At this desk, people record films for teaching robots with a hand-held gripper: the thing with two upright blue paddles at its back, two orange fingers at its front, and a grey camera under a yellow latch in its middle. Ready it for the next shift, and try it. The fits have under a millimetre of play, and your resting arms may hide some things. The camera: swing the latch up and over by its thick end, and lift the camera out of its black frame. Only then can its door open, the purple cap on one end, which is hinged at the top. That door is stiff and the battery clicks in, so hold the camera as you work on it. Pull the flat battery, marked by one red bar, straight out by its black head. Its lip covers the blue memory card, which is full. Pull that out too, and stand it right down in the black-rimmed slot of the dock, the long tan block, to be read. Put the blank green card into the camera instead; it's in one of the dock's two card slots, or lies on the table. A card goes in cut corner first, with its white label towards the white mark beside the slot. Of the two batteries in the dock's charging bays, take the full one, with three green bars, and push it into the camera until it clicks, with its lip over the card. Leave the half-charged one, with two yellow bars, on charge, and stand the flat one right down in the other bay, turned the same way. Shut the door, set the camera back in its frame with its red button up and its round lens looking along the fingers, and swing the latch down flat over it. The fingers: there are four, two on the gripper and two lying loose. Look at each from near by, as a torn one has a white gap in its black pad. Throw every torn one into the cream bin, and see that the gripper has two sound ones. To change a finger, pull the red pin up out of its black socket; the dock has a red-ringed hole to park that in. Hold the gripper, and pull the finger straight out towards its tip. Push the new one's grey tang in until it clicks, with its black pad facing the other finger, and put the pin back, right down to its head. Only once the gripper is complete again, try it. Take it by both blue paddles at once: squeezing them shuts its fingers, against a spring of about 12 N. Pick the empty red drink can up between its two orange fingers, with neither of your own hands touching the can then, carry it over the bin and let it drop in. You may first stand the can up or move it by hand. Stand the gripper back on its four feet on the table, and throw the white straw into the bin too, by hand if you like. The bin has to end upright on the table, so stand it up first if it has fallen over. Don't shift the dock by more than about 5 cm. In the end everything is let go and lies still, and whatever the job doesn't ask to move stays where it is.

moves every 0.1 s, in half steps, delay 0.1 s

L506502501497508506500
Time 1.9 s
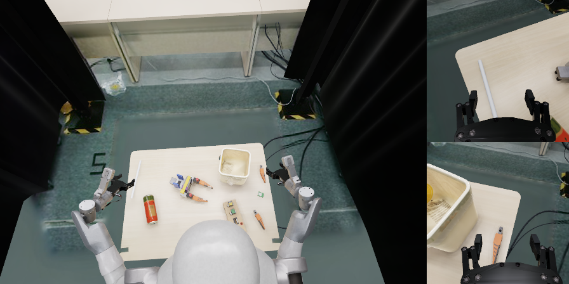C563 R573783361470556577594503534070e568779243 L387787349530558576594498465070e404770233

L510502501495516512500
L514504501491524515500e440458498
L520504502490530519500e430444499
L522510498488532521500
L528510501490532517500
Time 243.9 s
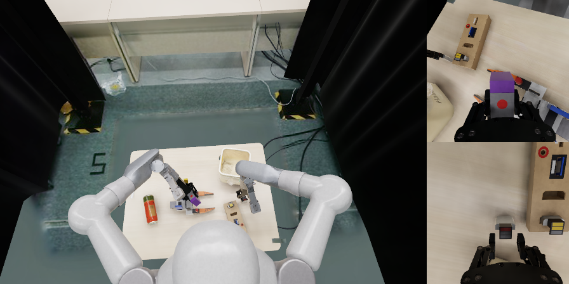C563 R537809329505598483404500472032e591701305 L472789322554572458420530448030e398706291

L484508499518524524490
L484508500518522524490e527454513
L486506501518522524490e531452513
L482506502518524526490
L484506500518524524490
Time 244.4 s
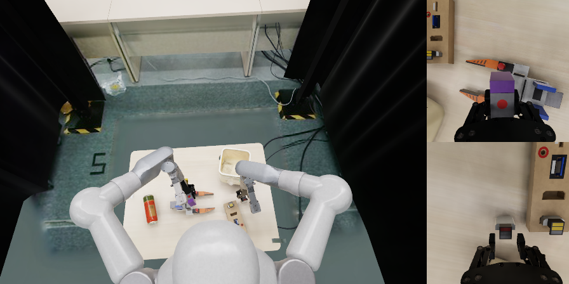C563 R537809329505598483404500471032e591701305 L467791323528588462406517471030e404697294

L482508498516524524490
L484508499516524524490
L490514501510516517490
L496514500505506509490e518490506
L494516499e512494505
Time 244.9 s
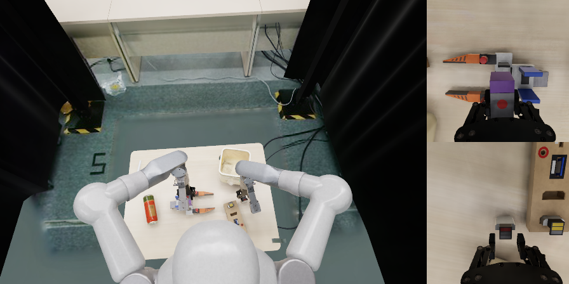C563 R537809329505598483404500471032e591701305 L464794323506596471401503489030e409692296

L494514499502504504490
L494514499502504504490
L496514498502504504490
L496512498
L498508498
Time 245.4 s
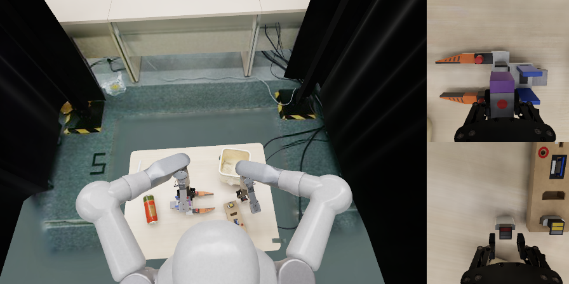C563 R537809329505598483404500471032e591701305 L463797323502596473400500492030e411692297

L498504498
L498502500
hold
L498502500
L496502500
L496502500
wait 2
L498508500
L498512498502500500490
L498510498
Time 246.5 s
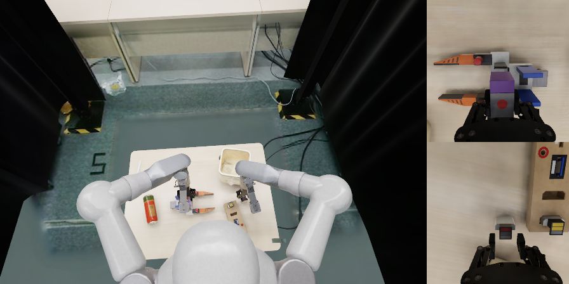C563 R537809329505598483404500471032e591701305 L463798323502596473400500492030e411693297

L498504496
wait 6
L500502500
L500504502
L500506502
L500506502
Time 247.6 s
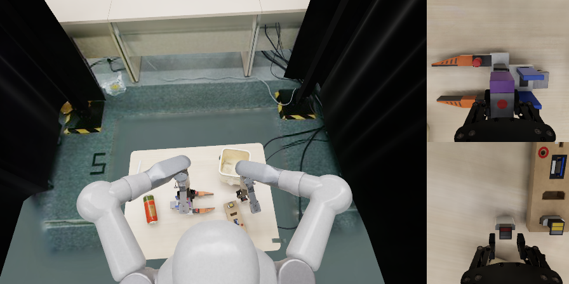C563 R537809329505598483404500471032e591701305 L463800323502596474400500492030e411693297

L500510500
L500512502
L500508500
Le494508499
Le494508499
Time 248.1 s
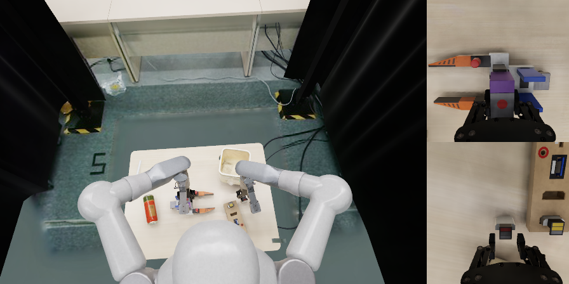C563 R537809329505598483404500471032e591701305 L462802323502596474400499492030e411695298

L504498500
L502498502
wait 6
L500510500
L500524500
L502530498
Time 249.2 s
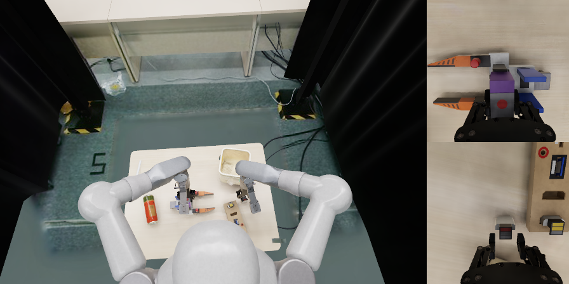C563 R537809329505598483404500471032e591701305 L462803323502597474400500492030e410696298

L502528498
L500520498
L500518498
L500516498e496520500
L500516498e496520500
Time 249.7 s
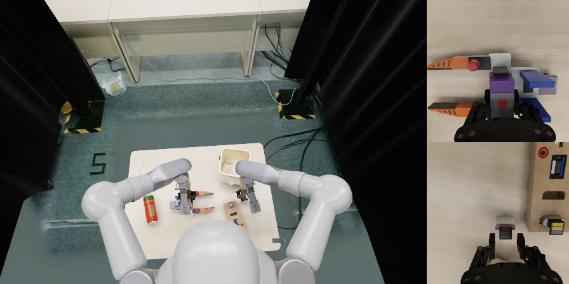C563 R537809329505598483404500471032e591701305 L463808323502597474400500492030e411700299

L502514498
L500510500
L500510500
L500510500
L500506498500500500515
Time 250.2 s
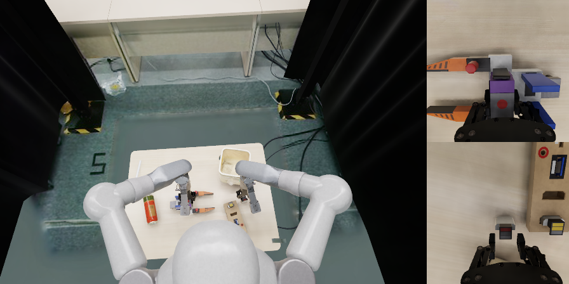C563 R537809329505598483404500471032e591701305 L462811323502596474400500492030e411703299

L502504498500500500515
L502504498500500500512
hold
hold
hold
